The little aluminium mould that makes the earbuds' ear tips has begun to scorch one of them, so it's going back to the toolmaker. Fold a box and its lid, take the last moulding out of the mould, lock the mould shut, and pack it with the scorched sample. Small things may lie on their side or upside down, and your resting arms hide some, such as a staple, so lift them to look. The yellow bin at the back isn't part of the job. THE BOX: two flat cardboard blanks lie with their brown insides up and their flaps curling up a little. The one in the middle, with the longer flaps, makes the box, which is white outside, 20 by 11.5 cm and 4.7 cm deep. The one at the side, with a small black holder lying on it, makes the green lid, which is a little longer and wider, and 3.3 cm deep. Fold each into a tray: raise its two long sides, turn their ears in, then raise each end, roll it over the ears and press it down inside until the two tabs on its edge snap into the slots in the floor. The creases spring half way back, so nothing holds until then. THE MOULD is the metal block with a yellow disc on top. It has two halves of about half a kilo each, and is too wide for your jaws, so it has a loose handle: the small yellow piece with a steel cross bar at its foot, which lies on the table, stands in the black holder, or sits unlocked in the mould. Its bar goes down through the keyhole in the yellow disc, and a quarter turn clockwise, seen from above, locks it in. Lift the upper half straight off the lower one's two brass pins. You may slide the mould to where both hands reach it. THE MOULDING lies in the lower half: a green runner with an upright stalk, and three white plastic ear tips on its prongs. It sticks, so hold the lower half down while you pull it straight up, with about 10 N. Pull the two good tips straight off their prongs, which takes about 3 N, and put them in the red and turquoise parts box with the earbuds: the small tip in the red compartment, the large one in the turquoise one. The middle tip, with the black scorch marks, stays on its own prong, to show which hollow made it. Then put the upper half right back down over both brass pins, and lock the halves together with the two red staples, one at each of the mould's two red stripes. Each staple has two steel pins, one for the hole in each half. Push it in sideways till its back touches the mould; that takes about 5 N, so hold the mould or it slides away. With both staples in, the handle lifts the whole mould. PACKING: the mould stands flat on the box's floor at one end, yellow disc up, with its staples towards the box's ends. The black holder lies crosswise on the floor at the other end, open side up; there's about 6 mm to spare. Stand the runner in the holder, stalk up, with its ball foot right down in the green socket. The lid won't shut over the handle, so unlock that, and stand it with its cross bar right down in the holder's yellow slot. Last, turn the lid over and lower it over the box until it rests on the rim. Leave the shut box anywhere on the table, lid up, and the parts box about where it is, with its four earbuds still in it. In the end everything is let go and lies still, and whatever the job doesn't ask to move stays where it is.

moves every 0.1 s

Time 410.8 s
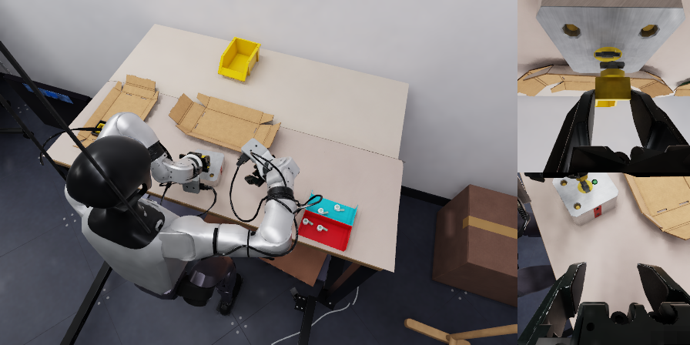C560 R493706370458582538566499575056e507662309 L454715390513569571401500517034e417660376

L503508502
L502507502
L500505501e507497496
L498504500e506496497
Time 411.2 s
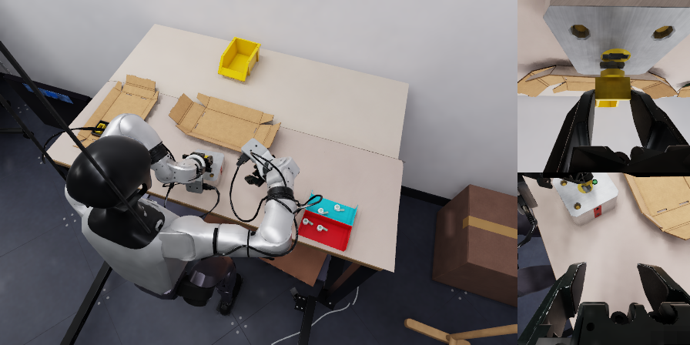C560 R493706370458582538566499575056e507662309 L456716391513569571401501517034e419661375

L496503500
L496504500
L497502500
L498502500
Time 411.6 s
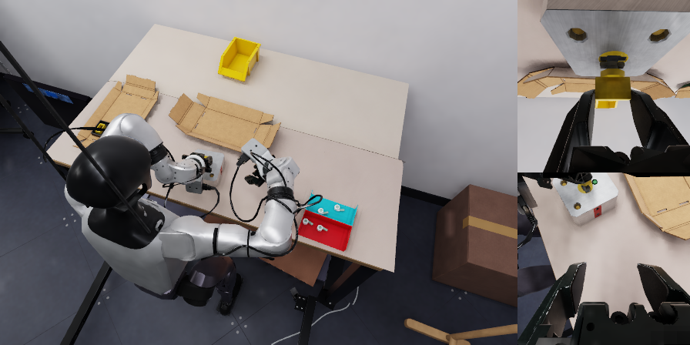C560 R493706370458582538566499575056e507662309 L455716391512569571401500516034e420660374

L498502500
hold
hold
hold
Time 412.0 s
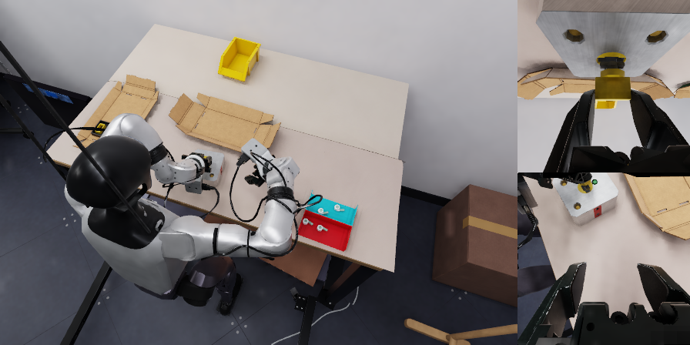C560 R493706370458582538566499575056e507662309 L455716391511570571401500516034e420660374

hold
L500502500
L500503500
L501504500
L501504501
L501504501
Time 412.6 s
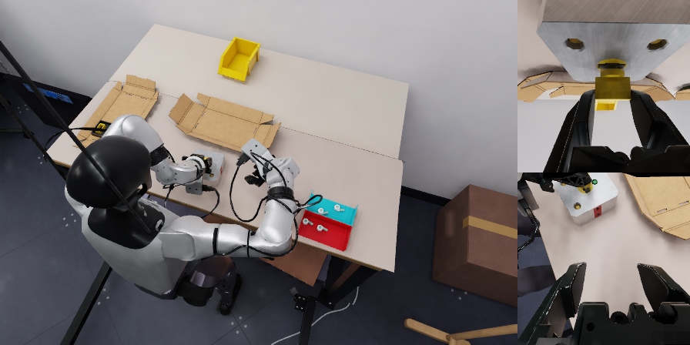C560 R493706370458582538566499575056e507662309 L455718391511570570401500516034e420661374

L500504501e507499496
L501504501e507499496
L499504501
L499505501
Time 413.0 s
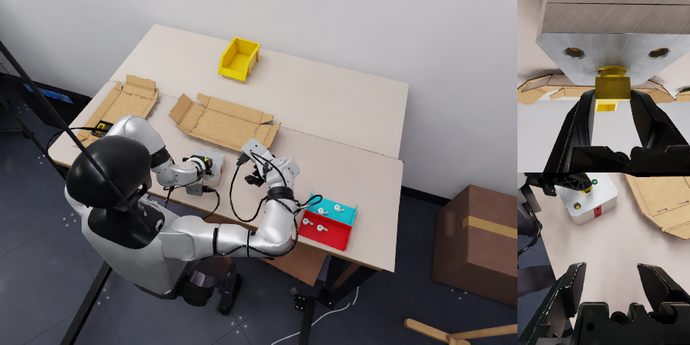C560 R493706370458582538566499575056e507662309 L455720391511570571401500516034e422661374

L500505501
L500504501
L500504501
L499504501
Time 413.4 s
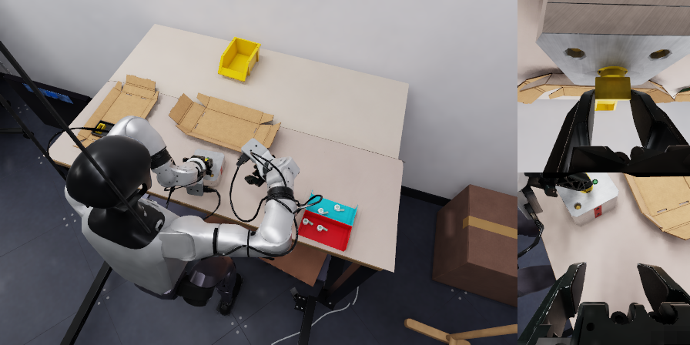C560 R493706370458582538566499575056e507662309 L455720391511569571401500515034e422661373

L499504500
L499504500
L499504500
L499504500
L499504500
L499504501500501500514
L499504501
L499502500
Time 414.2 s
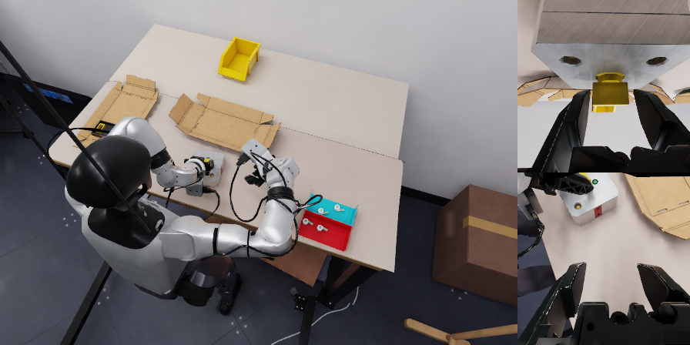C560 R493706370458582538566499575056e507662309 L455721391511570571401500515045e422662374

L502499501501501500491
L501499501501500500490
L501499500501500500494
hold
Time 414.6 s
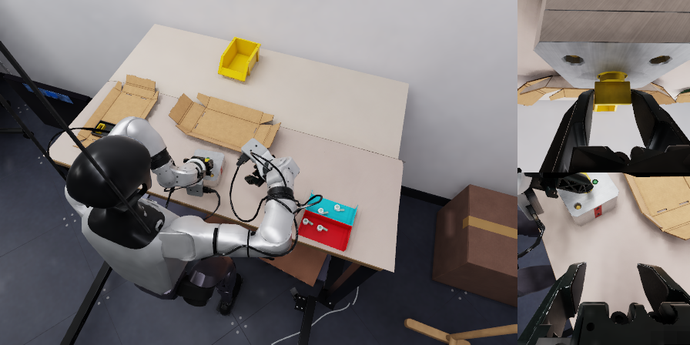C560 R493706370458582538566499575056e507662309 L455721391512569571401500516037e422662373

hold
hold
L500500500500500500516
L500500500500500500516
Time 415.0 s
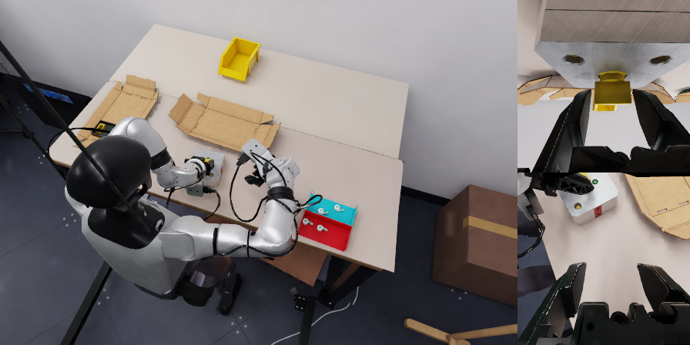C560 R493706370458582538566499575056e507662309 L455721391512569571401500516047e422662373

L500500500500500500510
hold
hold
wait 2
R491501504502488494500 L495487489499500500500
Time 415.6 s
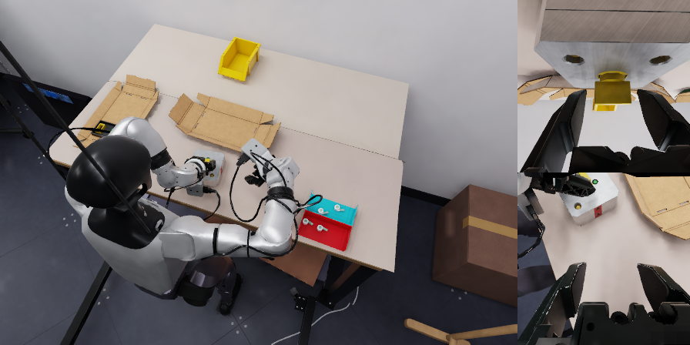C560 R493706370458582538566499575056e507662309 L455721391512569571401500516053e422662373

R482502507504476488500 L489475477498499500500
R475503510506466483500 L472481487489495500475
R474505509505464481500 L457496503481491500475
R475506509506464480500 L444506517475488501471
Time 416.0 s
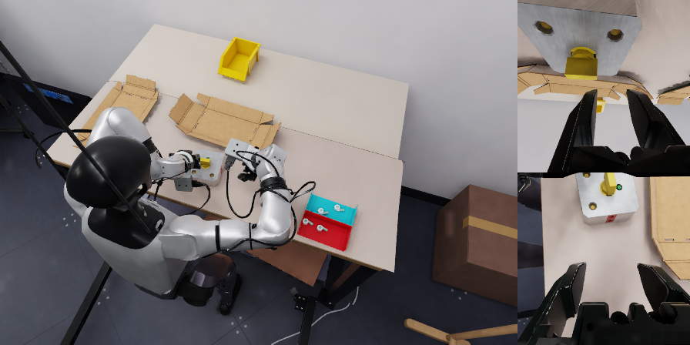C560 R485706373461588529532484593056e506664316 L444714391506577564400503506027e410655376

R475505509506464480500 L445510512473491502483
R476505508506463481500 L444511513472491502491
R475504509506463481500 L443512513470492501500
R477505509506464480500 L442511515469490501500
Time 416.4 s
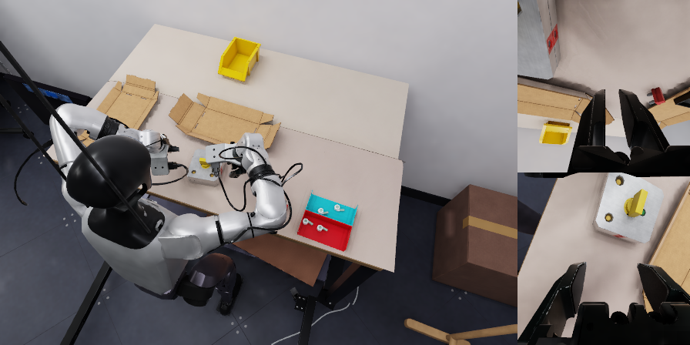C560 R476708376470593520485474595056e504665325 L422717398498593538400502490014e385652374

R478504510506465480500 L441510516469490500500
R479504511506465480500 L441508518481478500500
R479504511506465480500 L439507521494466501500
R480504511506465480500 L440507521502458503500
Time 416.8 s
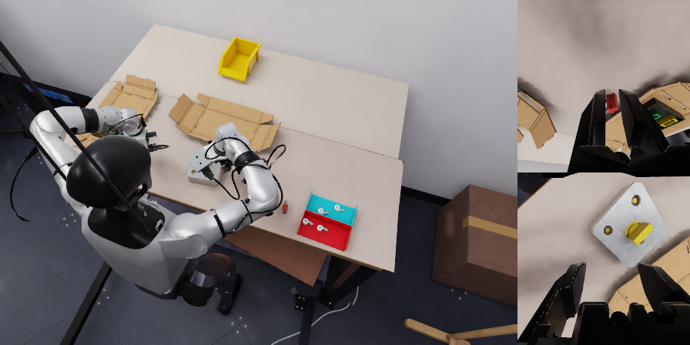C560 R467709380483597518441475577056e499665335 L401719405490598519407497463014e376653370

R480504511506465480500 L438506524505455505500
R480504512506465481500 L437505525506454505500
R479503512507465480500 L436505526507454505500e496515502
R479503512507466480500 L436504526507453504500e501518506
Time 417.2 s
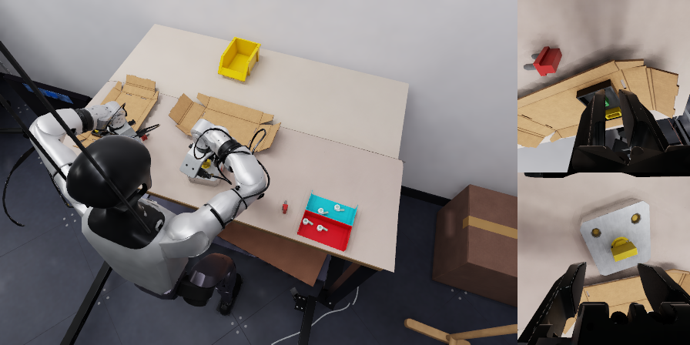C560 R459710384496598521410487542056e491664343 L378722413472595515439494421014e374657369

R479503512507465480500 L439502528509454504500
R488502509504478487500e480490514 L462497521508469501500
R497501505502490493500e490491506 L481497510504484500500
R503500502500499497500 L495498502502494498500
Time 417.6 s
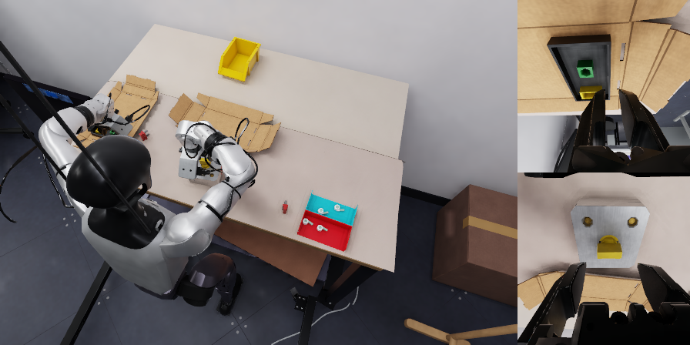C560 R455711386503596526402498518056e485662348 L367722419464593511467499406014e376661372

L498500500
R500498501
R499498501 L498501499
hold
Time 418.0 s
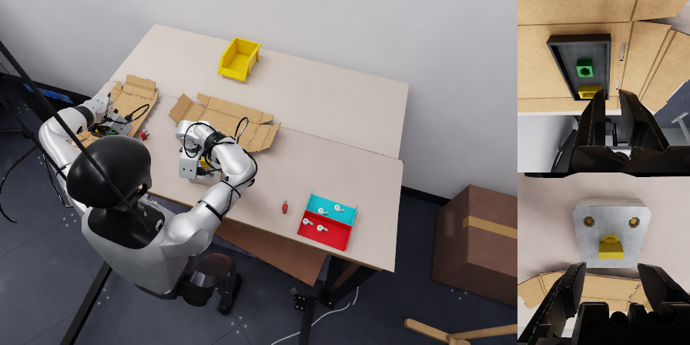C560 R455710387504596526402499518056e485661348 L366723418465593511468499405014e376661372

hold
hold
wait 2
L496507502500499501500
L493514503
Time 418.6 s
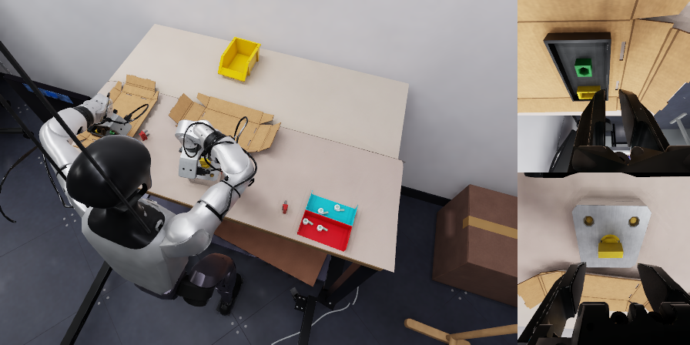C560 R455710387504596526402499518056e485661348 L366723418465593510469499405014e376662372

L493516504500498501500
L495513505
L497507504
L497506503
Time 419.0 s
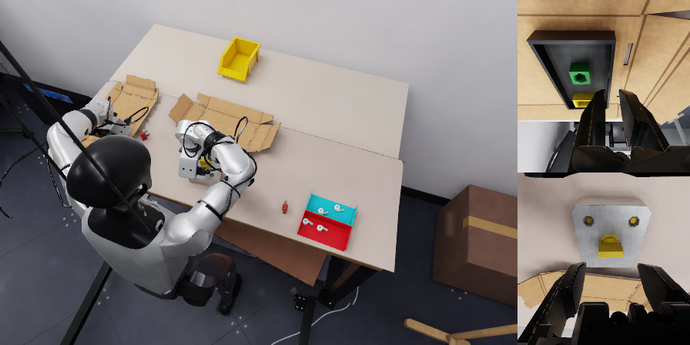C560 R455710387504596526402499518056e485661348 L363729419464593509471499404014e378666374

L497506502
L497508502
L498507502
L498507502
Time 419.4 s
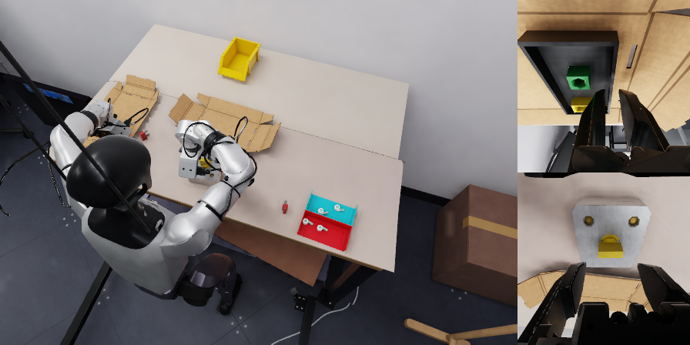C560 R455710387504596526402499518056e485661348 L362731420464593509471499404014e378668374

L498506501
L499504501500500500485
L499501501500500500485
hold
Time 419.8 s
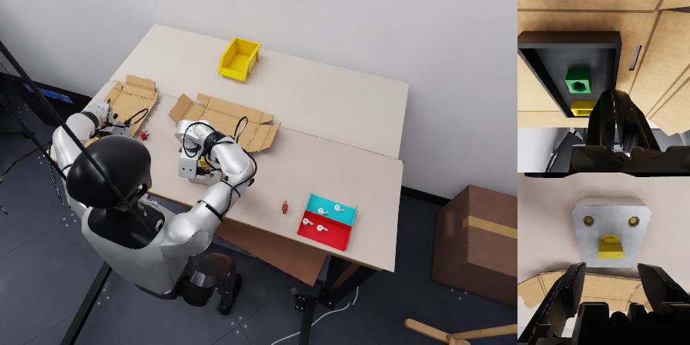C560 R455710387504596526402499518056e485661348 L362732420465593510471499404003e379669374

hold
hold
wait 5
L500486499
L500472500
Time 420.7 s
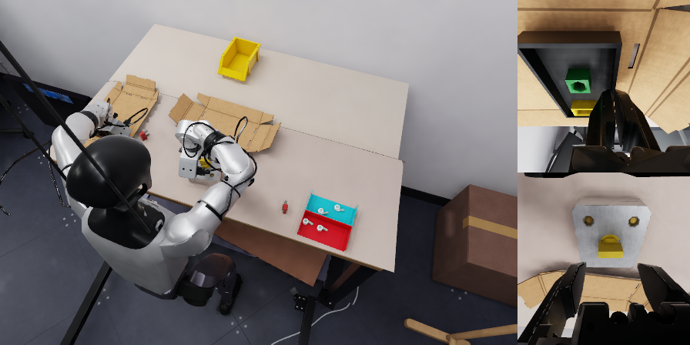C560 R455710387504596526402499518056e485661348 L362730420465593510471499404003e378667374

L503458498500506500497
L504454494500512501497
L511462486499525501497
L519473481498537502497
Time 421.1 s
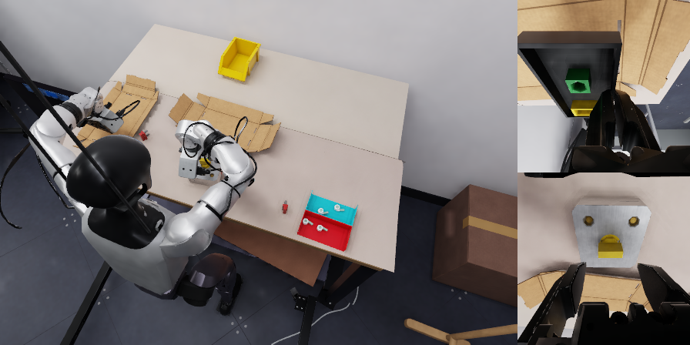C560 R455710387504596526402499518056e485661348 L363716419468594515461501408003e372658369

L524488479499544502497
L528497481499547502497
L528503481500547501497
L529504482501547501497
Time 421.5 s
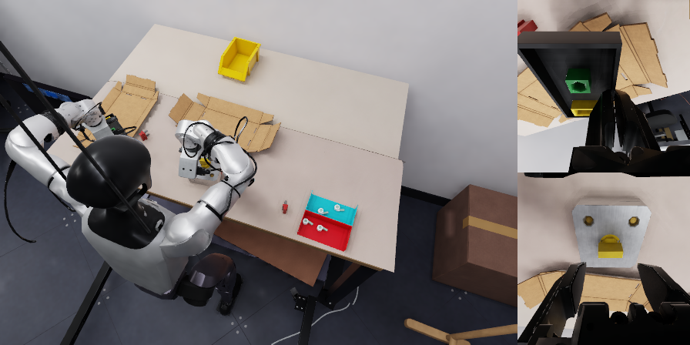C560 R455710387504596526402499518056e485661348 L371714410480594528418499443003e364654358

L529506481501547501497
L530508482501548501497
L528511483501548500497
L525513484502547500497
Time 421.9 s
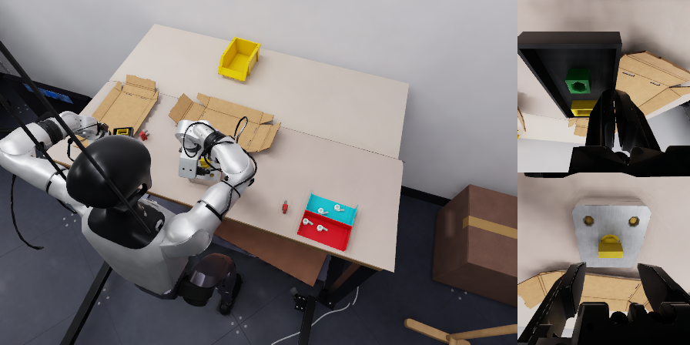C560 R455710387504596526402499518056e485661348 L380717404499594535400501494003e361655354

L523529483501543500497
L523545482501539501497
L516534489502525501497
L512513498503513499497
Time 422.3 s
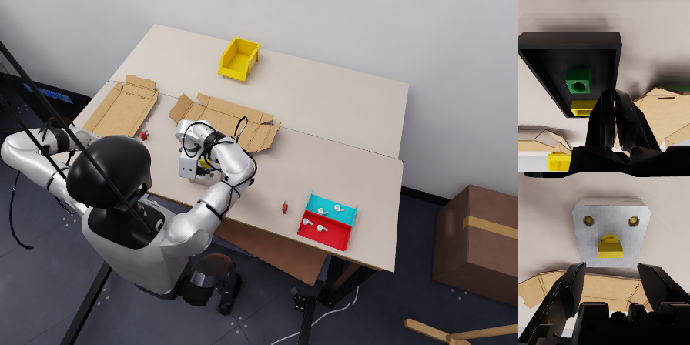C560 R455710387504596526402499518056e485661348 L386729398511594532405500532003e362656356

L505498503503504498497
L504498501
L503498501
L503498502
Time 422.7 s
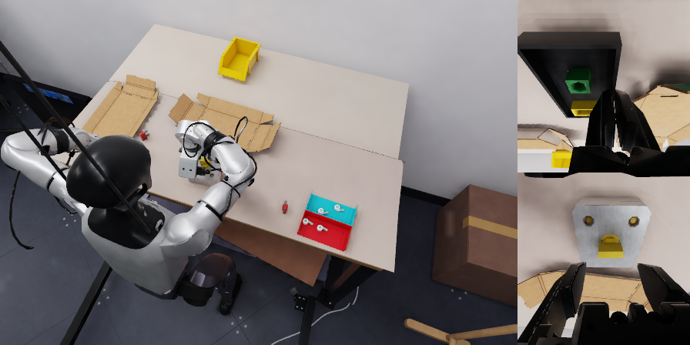C560 R455710387504596526402499518056e485661348 L387729398512594533406501533003e362656356

L503498501
L502499501
hold
hold
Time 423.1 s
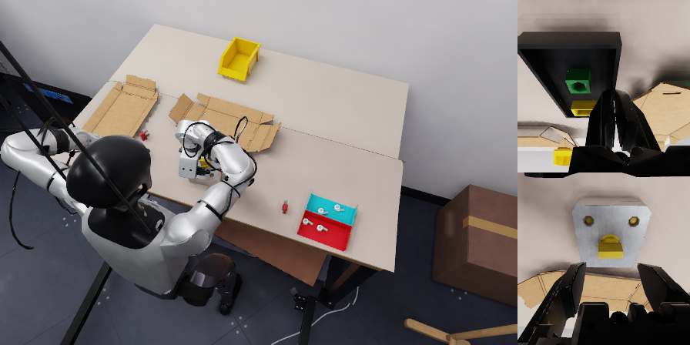C560 R455710387504596526402499518056e485661348 L387729398513593534406501534003e362656356

hold
L500503499
L500506499
L500507499
L500508499499500500497
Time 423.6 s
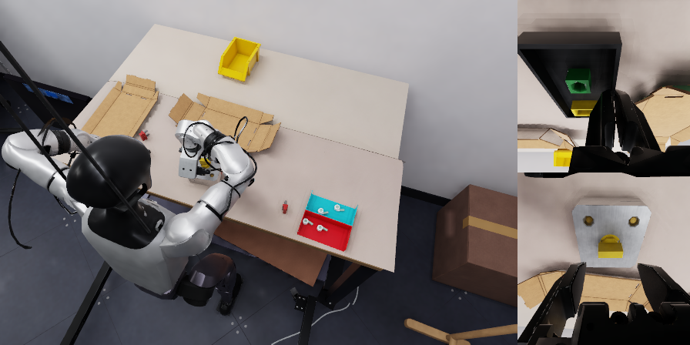C560 R455710387504596526402499518056e485661348 L387730398513593534406501534003e362656357

L499508499
L498508499
L498505500499499499514
L499502500499499500511
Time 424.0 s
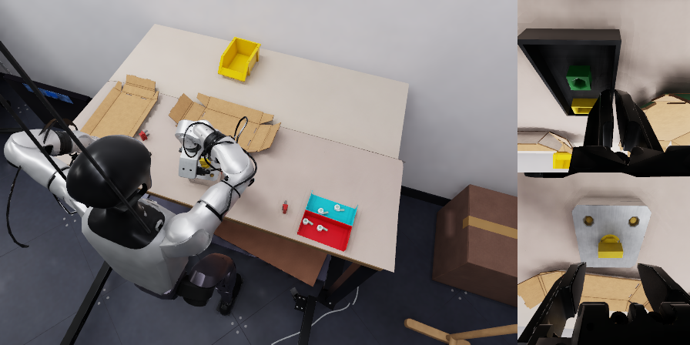C560 R455710387504596526402499518056e485661348 L387732398514593533406502534009e362657358

L499501500499500500508
L499501498
L499501499
hold
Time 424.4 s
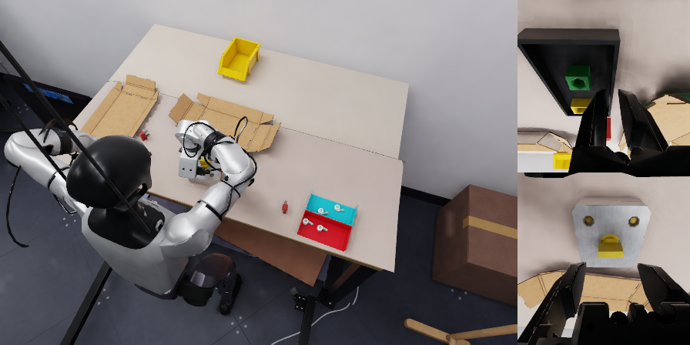C560 R455710387504596526402499518056e485661348 L387733398514593533406502534013e363657358

hold
hold
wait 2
R500513504500507501500
R500526507500515501500
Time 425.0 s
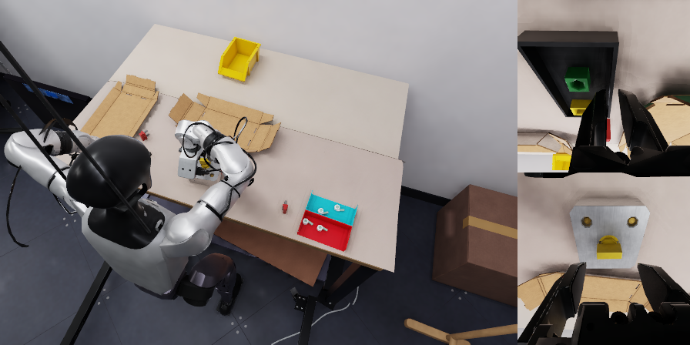C560 R454712387504597525402498522056e484662348 L387733398514594532406502534013e363657358

R502532508500514500500
R505530508500508499500
R505518506500502499480
R503510503500501500480
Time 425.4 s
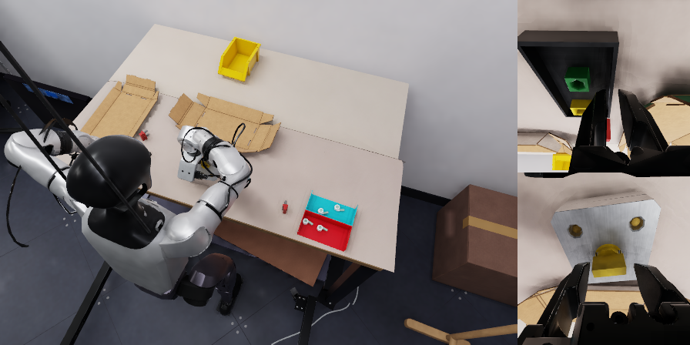C560 R455720389506597525405498531042e482667350 L387733398514594532406502534013e363657358

R502504500500500500488
R501503499
R501502499
R500503498
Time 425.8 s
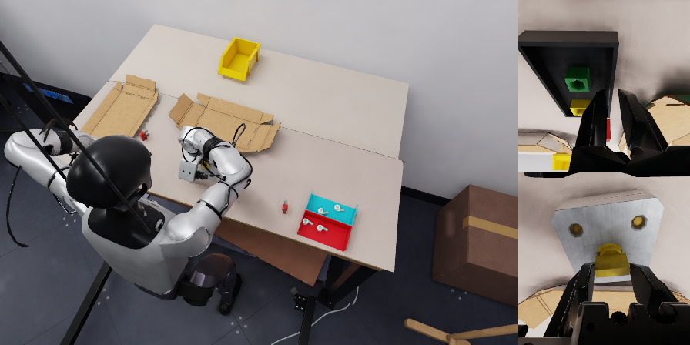C560 R455721390506597525405498531036e482667350 L387733398514594532406502534013e363657358

R500502499
R500501499500500500484
R501500500500500500484
R500500499500500500486
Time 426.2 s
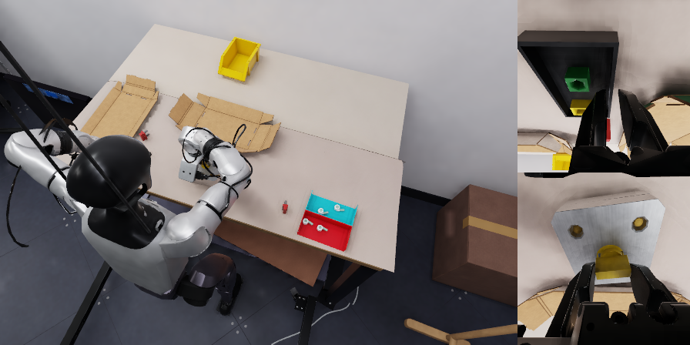C560 R455721389506597525405498531034e482667350 L387733398514594532406502534013e362657357

R500500500500500500486
R500500500500500500486
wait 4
L499493498
L498485495
L497480492
L497480491
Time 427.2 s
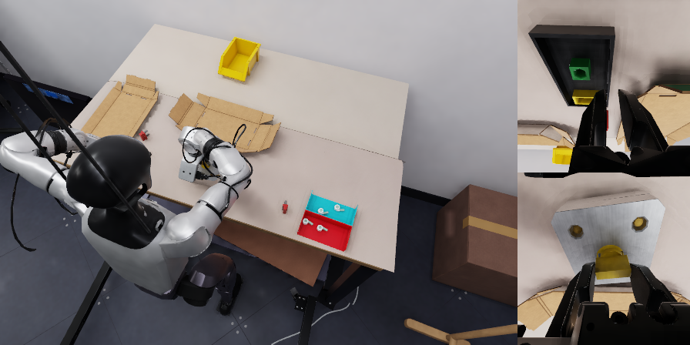C560 R455721389506597525405498531034e482667350 L386728397514593533406503533013e361656354

R501500500500514500490 L499488494
R501500500500528500490 L500494497
R501500500500538500490
R501500500500541500490
